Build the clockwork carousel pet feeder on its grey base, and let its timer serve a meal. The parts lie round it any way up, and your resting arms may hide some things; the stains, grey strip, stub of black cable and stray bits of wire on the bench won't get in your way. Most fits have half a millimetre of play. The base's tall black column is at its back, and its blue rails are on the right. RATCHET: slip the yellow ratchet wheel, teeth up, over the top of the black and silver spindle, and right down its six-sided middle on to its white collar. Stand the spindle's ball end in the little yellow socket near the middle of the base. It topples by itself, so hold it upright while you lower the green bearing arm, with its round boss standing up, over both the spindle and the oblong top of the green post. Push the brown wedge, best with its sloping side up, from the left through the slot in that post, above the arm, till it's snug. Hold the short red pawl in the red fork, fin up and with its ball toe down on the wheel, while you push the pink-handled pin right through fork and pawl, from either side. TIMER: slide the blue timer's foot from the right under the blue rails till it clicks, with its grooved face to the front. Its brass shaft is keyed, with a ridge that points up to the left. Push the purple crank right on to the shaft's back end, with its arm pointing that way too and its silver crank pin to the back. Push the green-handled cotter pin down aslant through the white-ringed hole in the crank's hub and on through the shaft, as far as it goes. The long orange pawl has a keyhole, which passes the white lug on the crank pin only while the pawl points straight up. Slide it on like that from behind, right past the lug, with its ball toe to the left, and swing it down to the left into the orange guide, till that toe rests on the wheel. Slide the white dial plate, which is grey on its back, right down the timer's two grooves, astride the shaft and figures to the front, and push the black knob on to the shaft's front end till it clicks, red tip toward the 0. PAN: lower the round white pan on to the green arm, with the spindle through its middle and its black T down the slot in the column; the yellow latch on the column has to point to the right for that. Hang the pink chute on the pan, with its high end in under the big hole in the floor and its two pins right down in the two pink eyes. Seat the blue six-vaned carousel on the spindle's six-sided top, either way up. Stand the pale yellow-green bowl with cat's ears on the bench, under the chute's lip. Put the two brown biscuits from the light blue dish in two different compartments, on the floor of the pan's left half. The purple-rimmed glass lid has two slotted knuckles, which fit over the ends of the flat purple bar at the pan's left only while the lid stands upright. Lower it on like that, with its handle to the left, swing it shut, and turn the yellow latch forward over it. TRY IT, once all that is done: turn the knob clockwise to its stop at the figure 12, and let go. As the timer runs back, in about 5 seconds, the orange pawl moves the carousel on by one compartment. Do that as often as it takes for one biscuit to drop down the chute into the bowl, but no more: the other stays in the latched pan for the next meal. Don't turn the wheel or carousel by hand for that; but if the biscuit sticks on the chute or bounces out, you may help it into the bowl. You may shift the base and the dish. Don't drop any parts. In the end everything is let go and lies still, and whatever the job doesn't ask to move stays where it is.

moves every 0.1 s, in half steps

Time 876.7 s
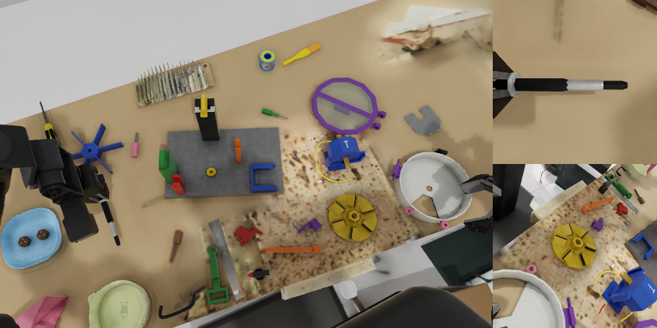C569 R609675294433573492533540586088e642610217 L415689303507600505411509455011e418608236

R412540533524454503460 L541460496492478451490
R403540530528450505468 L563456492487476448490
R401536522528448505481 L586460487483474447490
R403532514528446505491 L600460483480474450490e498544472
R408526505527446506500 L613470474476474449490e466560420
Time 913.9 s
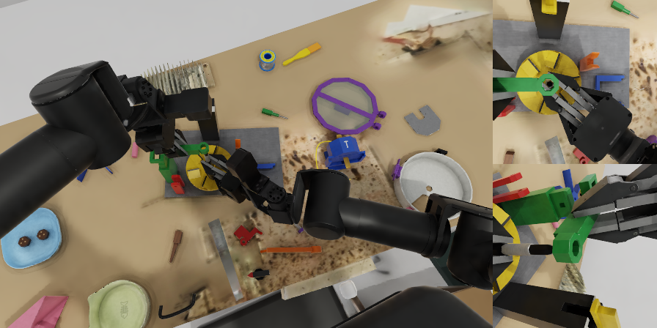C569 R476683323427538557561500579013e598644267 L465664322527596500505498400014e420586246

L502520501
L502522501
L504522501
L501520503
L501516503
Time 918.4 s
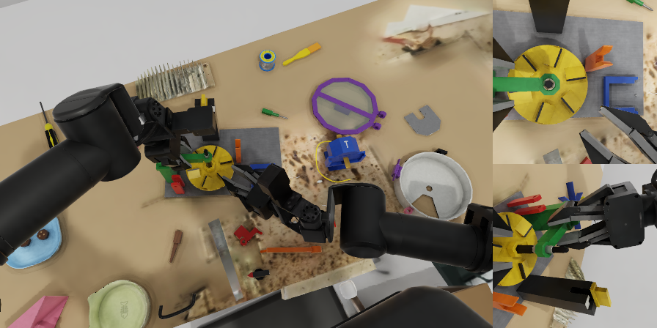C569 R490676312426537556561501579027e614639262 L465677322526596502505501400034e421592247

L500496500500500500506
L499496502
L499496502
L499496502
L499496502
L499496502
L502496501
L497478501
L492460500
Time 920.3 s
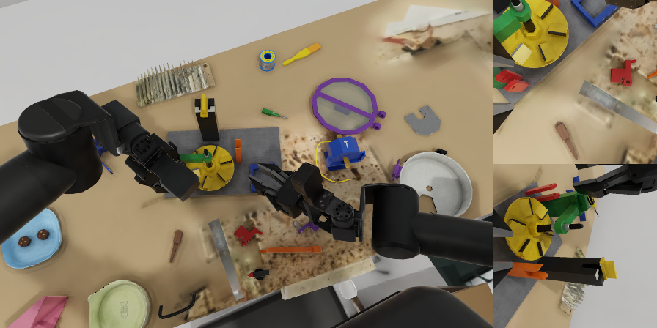C569 R505676313426537556561501579027e626631260 L460671305514599495431507427038e414587239

L498530426506562506500
L494532425506562506500
L494534431506560506500
L495536436506562506500
L498542447506562506500
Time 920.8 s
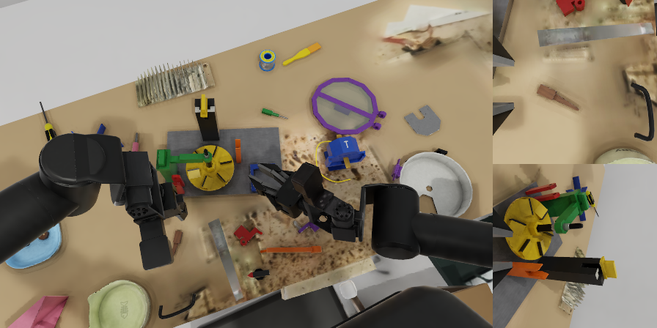C569 R505676313426537556561501579027e626631260 L459681287505600497403504478038e411588236

L498546453506562506500
L503544470505554506500
L506540481505548506500e513524512
L504522493503526503500e506518506
L508504496
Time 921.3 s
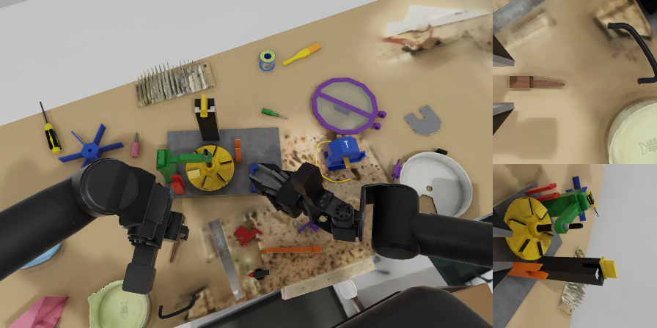C569 R505676313426537556561501579027e626631260 L458690281499600500401499516038e413591237

L505496504
L506496502
L504496501
L504496501
L503498503
L503498503
L503496503
L503496503
L503496503
L503496503
L503496503
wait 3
L500514500
L500528500
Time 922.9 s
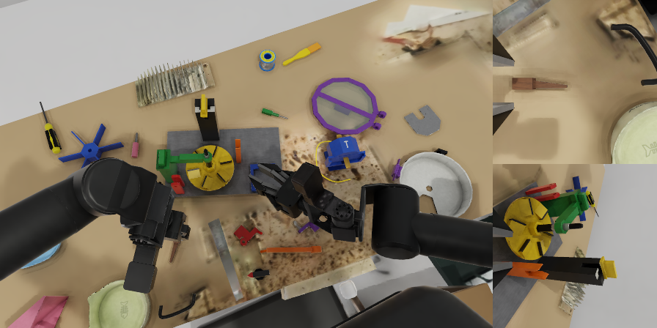C569 R505676313426537556561501579027e626631260 L459691282500600500401500516038e413592238

L501540498
L499544496
L500546494
L500544494
L499536496
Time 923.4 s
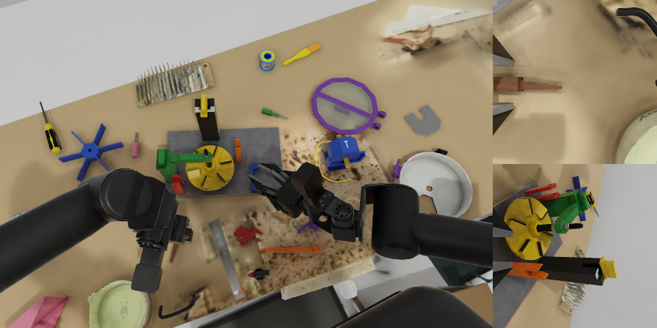C569 R505676313426537556561501579027e626631260 L459701282500600500401500516038e416597239

L499528496
L499516497
L499508496
L501504498
L501504498
L501504498
L499504497
L499504497
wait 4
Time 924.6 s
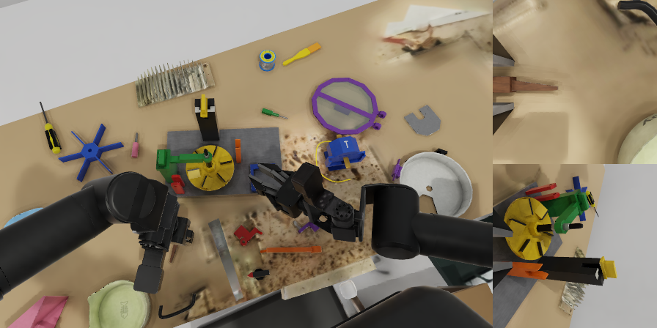C569 R505676313426537556561501579027e626631260 L459704281500600500401500516038e416598240

L500500500500500500462
L500500500500500500462
L500500500500500500475
L500500500500500500486
L500500500500500500486
L500500500500500500486
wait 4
L500484500
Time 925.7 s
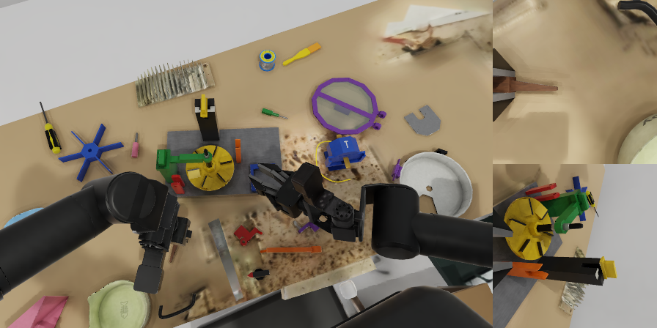C569 R505676313426537556561501579027e626631260 L459704281500600500401500516016e416598239

L500468500
L499444502
L499430504
L498454506
L498484506
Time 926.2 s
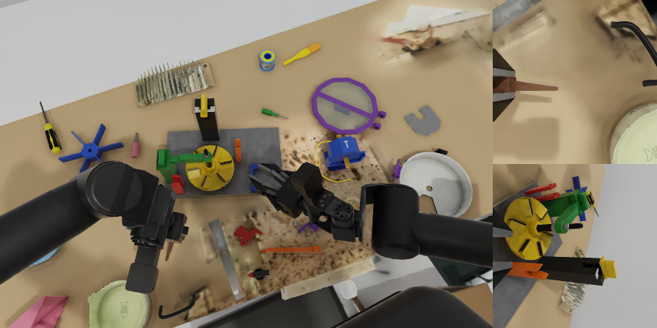C569 R505676313426537556561501579027e626631260 L459693281500600500401500516016e414593238

hold
hold
R500500500500500500495 L523482528509490497490
R500500500500500500495 L545466556519482491490
L561450572525476487490
L565440575525470487490
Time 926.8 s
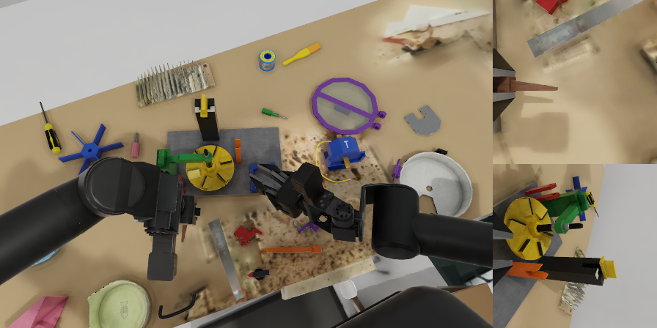C569 R505676313426537556561501579022e625632259 L468685293505599514400505501016e413593238

R499488489517506505500 L561428573525466487490
R496476478534510511500 L558422568523464486490
R486458439540512514500 L550414562522458484490
R481434421545514516500 L545406556518454483490
R467422418545512518500 L533402542512452481490
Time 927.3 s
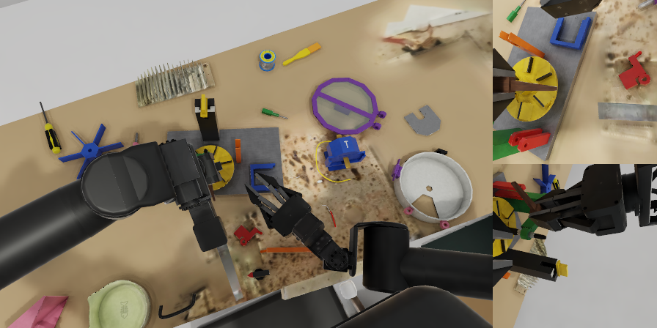C569 R502662303431504572570480568022e622637251 L480664310507593535409520464016e413593237

R463420432545512518500e455542444 L528400530510450480490
R464442468539512516500e449540463 L517418514505456483490e499512496
R469470499532510512500 L512436502500466485490e501512498
R481488509519504506500 L507468498499482491490
R492496504 L506488500
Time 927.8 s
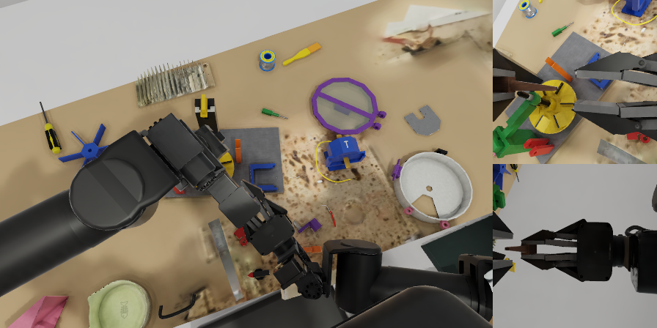C569 R495651298438476575578470555022e611645245 L482648313506591540426531440016e413594237

L503500497
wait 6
R490500513501500503500
R478500529502500507500
R472496537
R471492539
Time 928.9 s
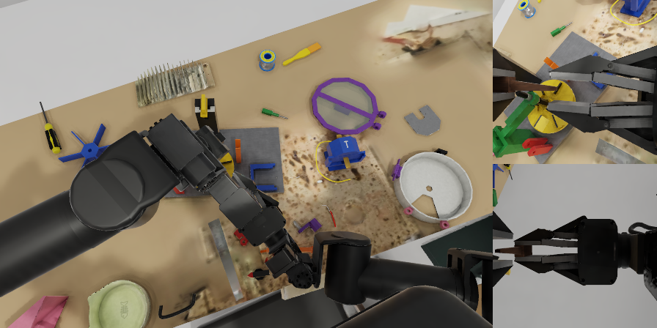C569 R491650302438474574578472555022e607647248 L483648313506592540426531440016e413594237

R477490533
R481492528
R491496516
R498500508
hold
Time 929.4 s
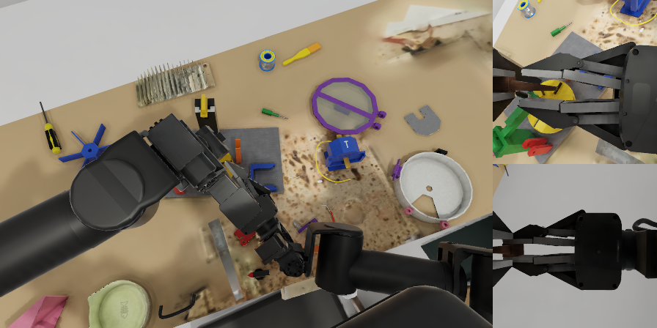C569 R487649307439473574579472555022e604648250 L483648313506592540426531440016e413594237

hold
hold
R499502502502500501478
R499500502502500501478
R502500501500500500489
R500500500500500500493
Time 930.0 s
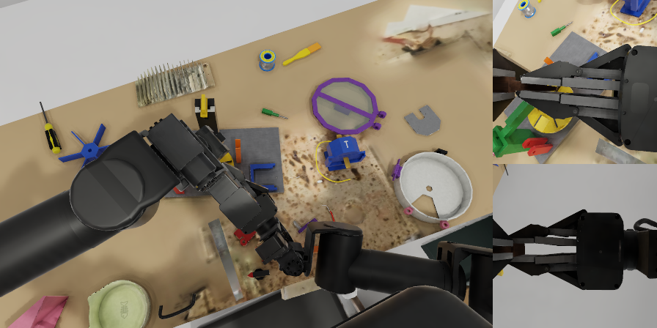C569 R487649307439473574579472555008e603648250 L483648313506592540426531440016e413594237

R500500500500500500493
R500500500500500500493
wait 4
L500500500500500500514
L500500500500500500514
L500500500500500500512
hold
hold
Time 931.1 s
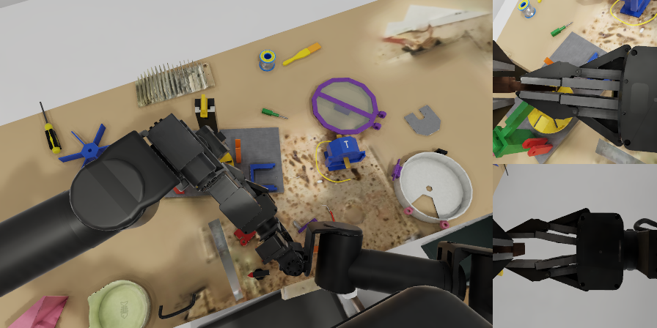C569 R487649307439473574579472555008e603648250 L483648313506592540426531440029e413594237

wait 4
L498484493
L498468487
L493448483
L492438479
L495458490
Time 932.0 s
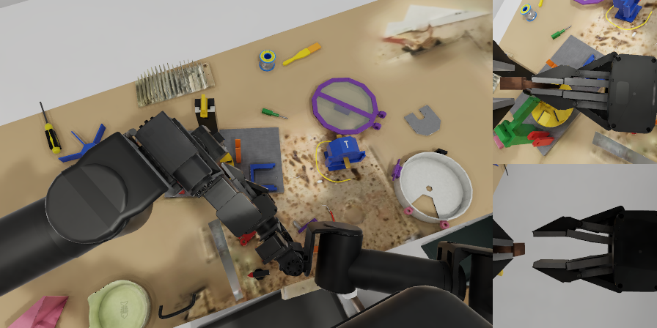C569 R487649307439473574579472555008e603648250 L483639309506592539426531440029e411591235

L496484501
L496498501
L496498501
L496498501
L495498503
L497498501
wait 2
L468500501486488498500
L437502499470478497500
L413498502463470493500
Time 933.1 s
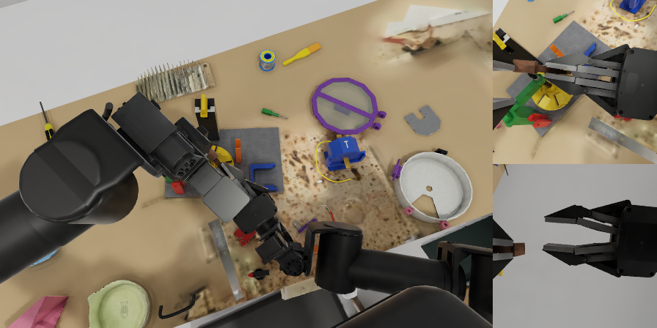C569 R487649307439473574579472555008e604648250 L474639307505597525433522429029e410589234

L410500499459466489500
R494500498516492490493 L409502495459464485500
R487502494529484480493 L418506489458466481500
R471506493540482473493 L422512488462464475500
R453506490545482470493 L428518488465464472500
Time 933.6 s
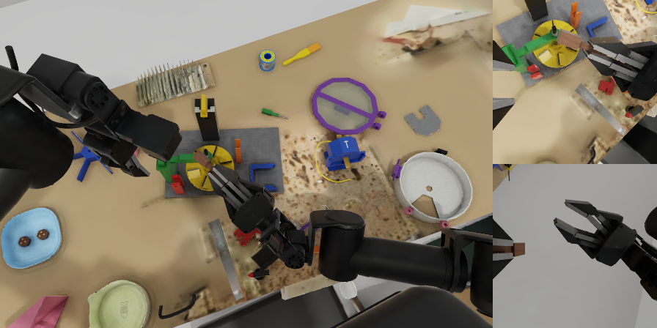C569 R482649305427467560567448554008e604646256 L454640304520597490461499408029e409589231

R437508487546484468493 L442518492472470475500e493496489
R429510484546486468493 L453518496478476476500e496494492
R424508481547488469493 L471508499489488488500
R424508481548490467493e457504524 L485504500
R432506483546494468493e461504519
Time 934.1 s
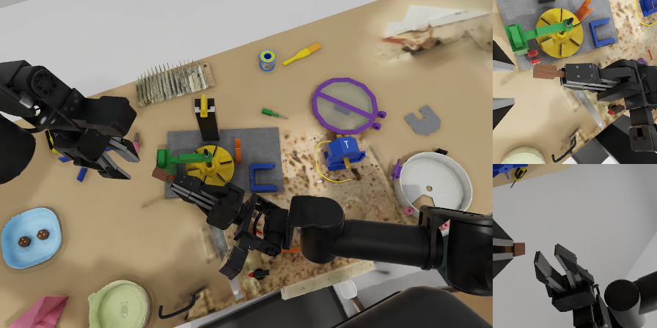C569 R464653300411472537539412528008e596646265 L446642303535592482473492404029e408589230

R443504488545496470493
R463502493539498475493 Le497480501
R480500496534500479493 Le497476501
R493498496518500489493 L495500503
hold
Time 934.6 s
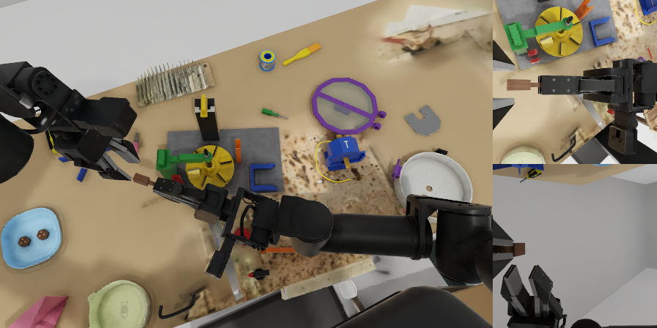C569 R457653298407479529522403503008e592645270 L446643303535592482473491404029e407586230

hold
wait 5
L506514495
L513528492
L515540486
L513544485
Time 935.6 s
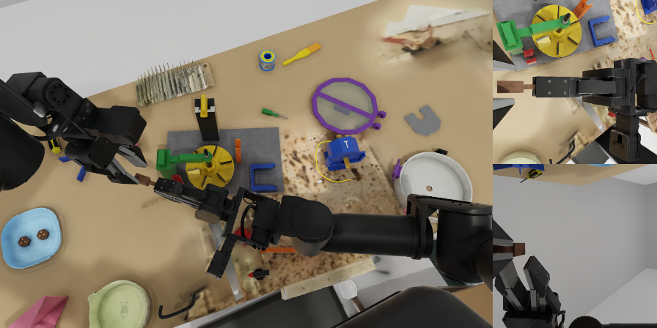C569 R457653298407480529522403503008e592645270 L449648302535592483473492404029e407588230

L510536488
L509528490
L504516495
L501508496
L499504497
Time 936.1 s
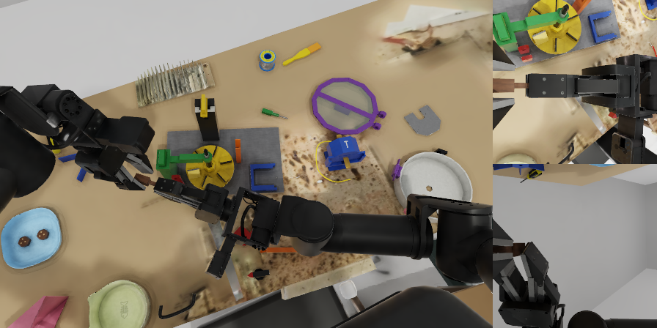C569 R457653298407480529522403503008e592645270 L450652301535592482473492404029e408589229

L499504497
L499504497
L501504498
L501504498
Le498492499
L499502497502500501472
L498498499502502501472
L498498499500500500483
L498498499499500502488
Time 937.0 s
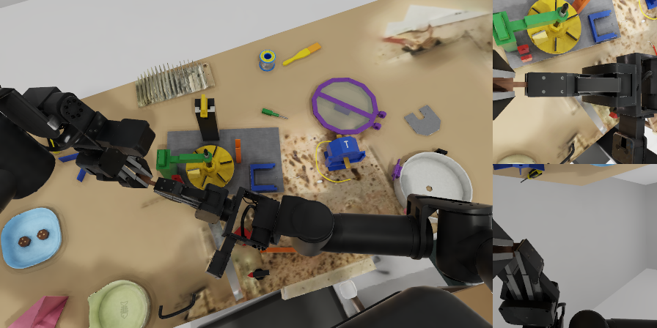C569 R457653298407480529522403503008e592645270 L450653301535592483472492404014e407589229

L498498499499500502488
L498498499500500500488
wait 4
R500502500500500500514
R500502500500500500514
R500502500500500500511
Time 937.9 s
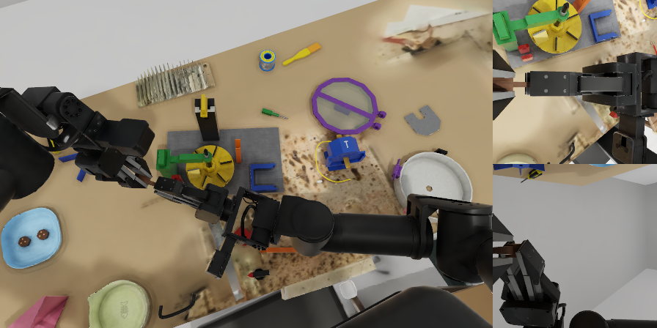C569 R457653298407480529522403502019e592645270 L450652301535592483472492404014e407589229

hold
hold
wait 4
R516502495
R533506489
R551514484
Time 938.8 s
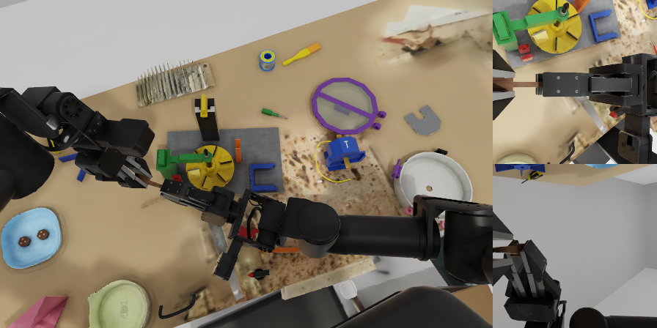C569 R461654297407479529522403502020e595644269 L450652301535592483472492404014e407589229

R560514481
R537510489
R511504497
hold
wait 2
R532498504 L484516516501490496490
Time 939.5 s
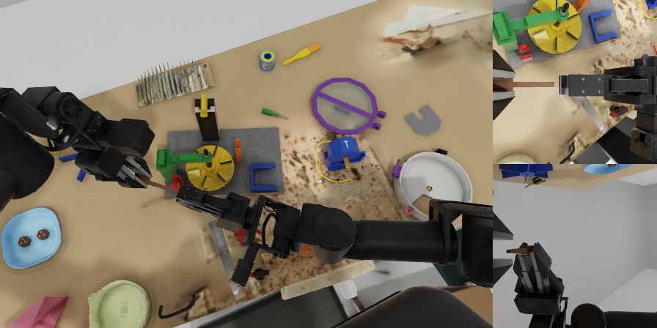C569 R468655295407479529522403503020e603642268 L450653301535592483474493404014e408589229

R565498506 L468530530503478490490
R594504506 L449550543504476489490
R608502504 L437562554503478490490
R612504504 L440570559501476490490
R610504505 L444572558504476489490
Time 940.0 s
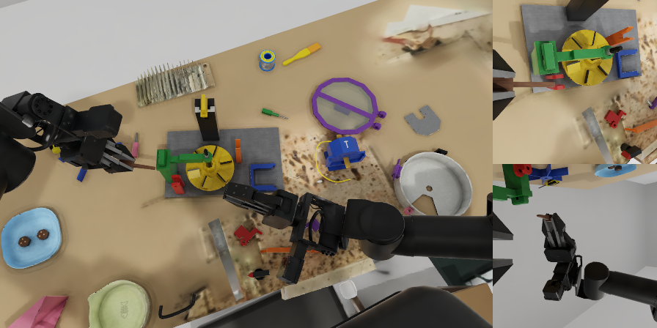C569 R493655296407479529523403502020e621632267 L436666315546589495493498400014e412596234

R589504503 L469564545503476490490
R570504503e545460489 L494556532501476490490
R536502499e523482488 L507530517502488494490
R513504500 L502512501
hold
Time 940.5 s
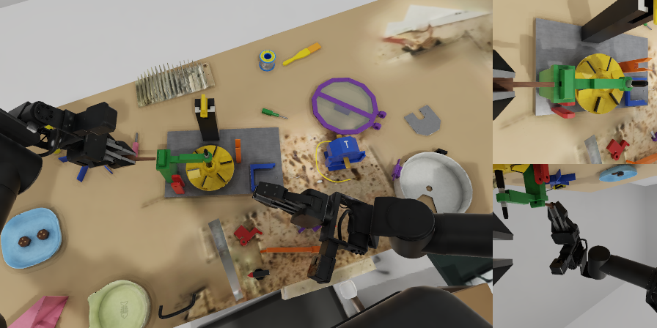C569 R505656297407480529522403502020e630624266 L434674320551586502505500400014e417602239

hold
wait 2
L503502499
L504502499497498501490
L509502499
L515500500
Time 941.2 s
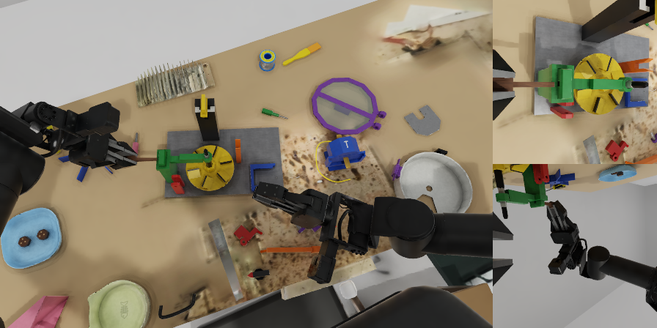C569 R505656297407480529522403503020e630624266 L435674320550586502506499400014e417602238

L515498500
L513498500
L508500500
L508500500
L508500500
L508500500
L508500500
L508500500
L508500500
L508500500
L508500500
L508500500
L508500500
L508500500
L508500500
L502498501
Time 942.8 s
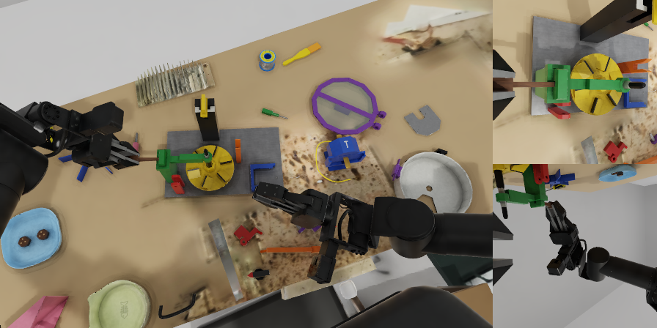C569 R505656297407480529522403502020e630624266 L436674320550587502507499400014e416602238

L496498501
L498498499
L502500501
L503498499
L503496499
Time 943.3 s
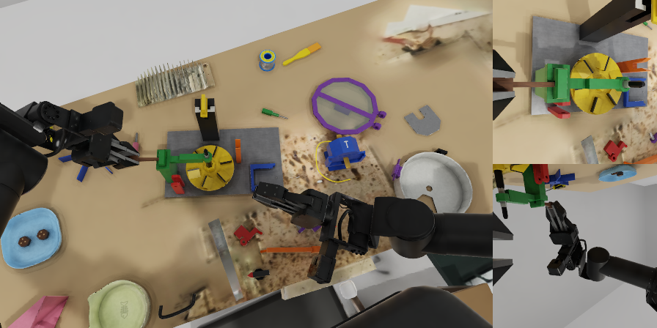C569 R505656297407480529522403502020e630624266 L436674320550587502506499400014e416602238

L503498499
L502500501
L501502503
L503502503
hold
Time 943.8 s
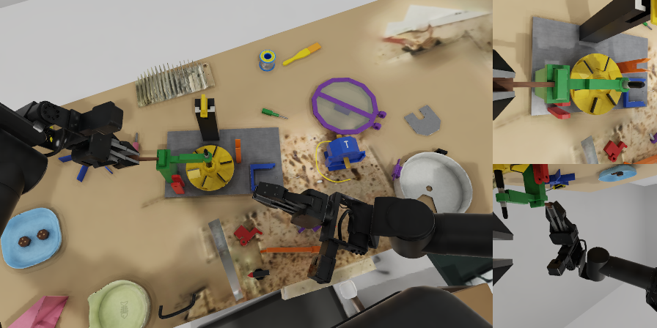C569 R505656297407480529522403502020e630624266 L436674320550587502506499400014e416602238

L504498501
L504500499
L504500499
L504500499
L504500499
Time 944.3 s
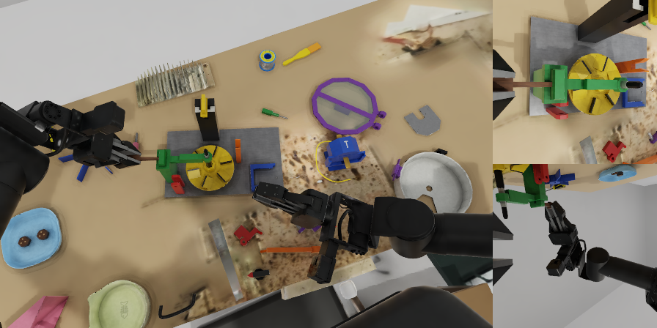C569 R505656297407480529522403502020e630624266 L437674320550587502506499400014e416602238

L504500499
hold
hold
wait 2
L511502499
L521504500
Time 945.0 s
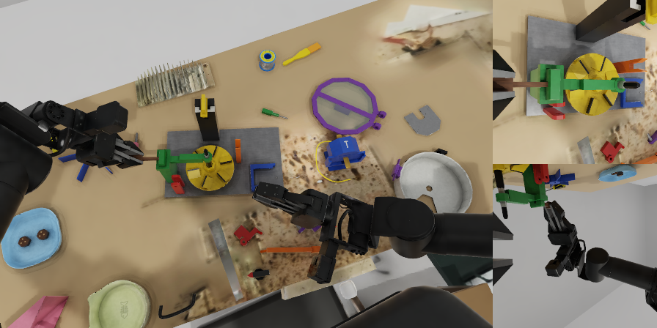C569 R505656297407480529522403502020e630624266 L439674320550587502506499400014e416602238

L527502502
L525502501
L518502502
L515500500
L510500501
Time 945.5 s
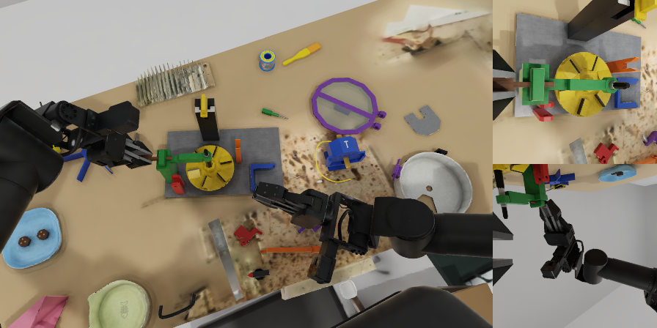C569 R505656297407480529522403502020e630624266 L443675321550587502506499400014e416602238

L506500502
L504500501
L504500501
L504500501
L506498502
L506498502
L504500501
L504500501
L504500501
L504500501
L504500501
L504498501
R500500500500500500540 L504498501501500498516
R500500500500500500540 L504500501501500498516
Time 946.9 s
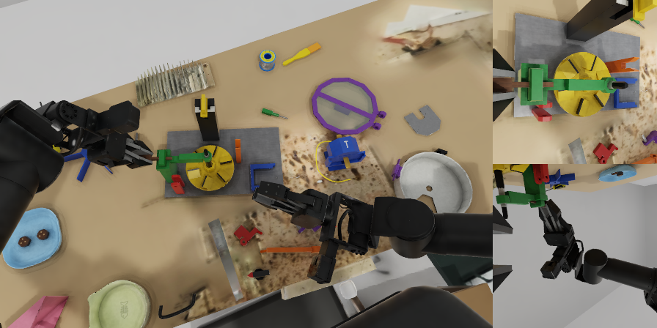C569 R505656297407480529522403502042e630624266 L444675321550586502506499400020e416602238

R500500500500500500528 L502500501500500500512
R500500500500500500509 L496502499
L494500498
L494500498
L494500500
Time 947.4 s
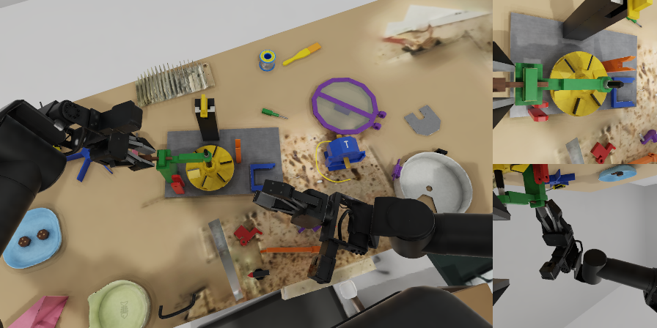C569 R505656297407480529522403502060e630624266 L445674321551586502505499400027e416601238

L492502500
L492502500
L492500500
L484484499
L475470499
L464452501
L460442500
R519492521489502480500 L439462500
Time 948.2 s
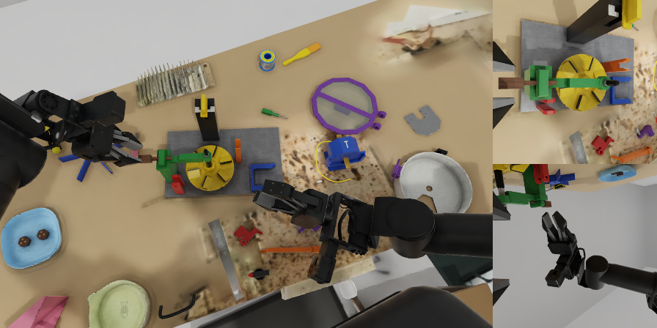C569 R506656297406483530519402505060e631622266 L439666320551586501505499400027e415598237

R538486539479506460500 L419486498
R546482541477508453500 L415500497
R539492529474506448500 L427502498
R528504519473506445500 L458502500
R517508514474508448500 L484502499
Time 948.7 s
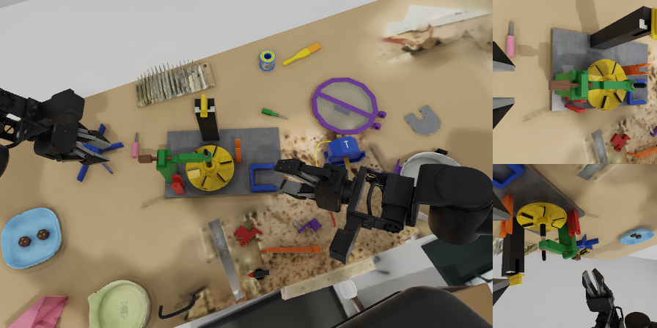C569 R516658305414537534473409530060e639603272 L424665320550586502506499400027e416598240

R503518499474508450500 L496502499
R494528492472508447500 L497502497
R479536481472508449500 L495502496
R468540473473508452500 L494502498
R458550462471508453500e382626522 L492502498
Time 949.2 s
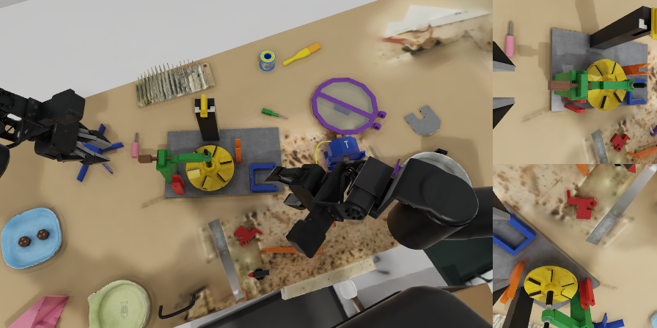C569 R515670301449583523436445554060e626619276 L424665320550586502506499400027e417599240

R452560458471508451500e359612529 L495500496
R441568448469508451500 L495500496
R436572442470506449500 L494500498
R437564447474504454500 L492500498
R443558453480504458500 L492500498
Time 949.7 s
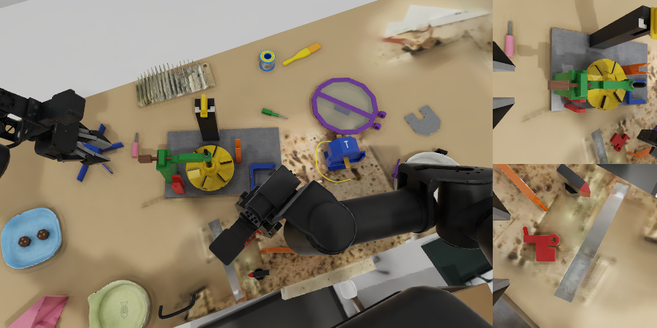C569 R503688287493600500427495568060e589637283 L424665320550586502505499400027e417599240

R465532477491502476500 L494500498
R485508495e472490514 L494500498
Re496490513 L494500498
L494500498
L494500498
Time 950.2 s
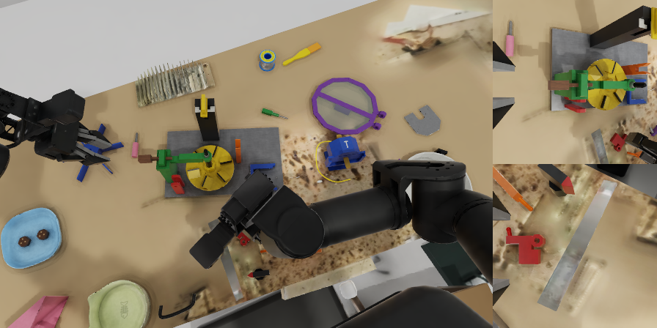C569 R500690285500600497427502568060e580637285 L424665320550586502506499400027e417599240

L494500498
L494500498
L496502499
L496502499
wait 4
R500514500497500501500
R499530497
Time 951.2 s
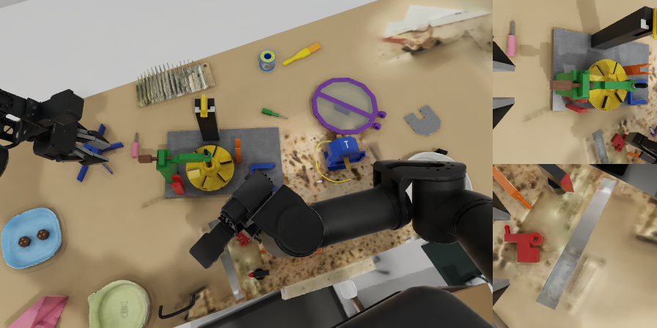C569 R499692285499600497426501568060e580637285 L423665320550586502506499400027e417599240

R503540497
R502542494e501498503
R498542493e498496506
R500538500
R501532498
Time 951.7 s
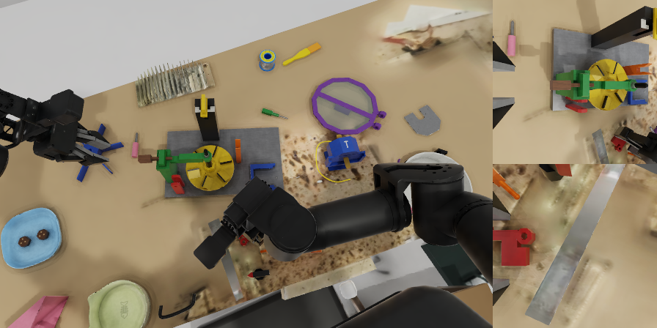C569 R500702285499600497427501568060e580638284 L423665320550586502506499400027e417599240

R498526493
R497514495
R497504495
R497500497
R497500497
R497500497
R497500497
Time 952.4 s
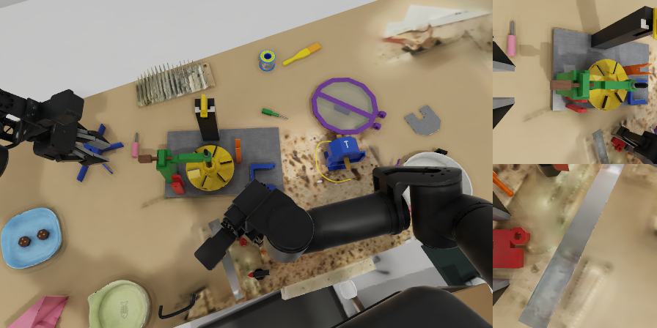C569 R500704285499600497427502568060e580639283 L423665320550586502506499400027e417599240

R499502497
hold
R501500498499500502460
R499500497499500502460
R500500500500500500460
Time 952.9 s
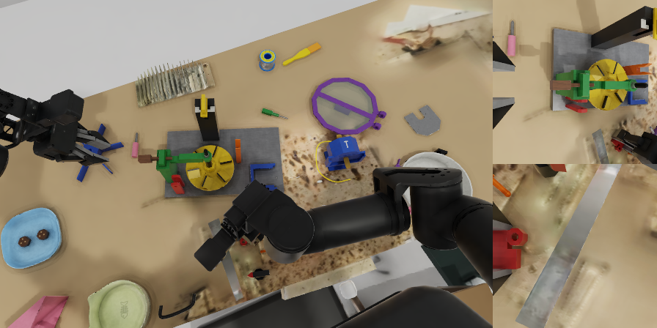C569 R499704284498600496427501568039e580639282 L423665320550586502506499400027e417599240

R502500501500500500462
R502500501500500500462
R502500501500500500462
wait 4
R500484500
R500468500
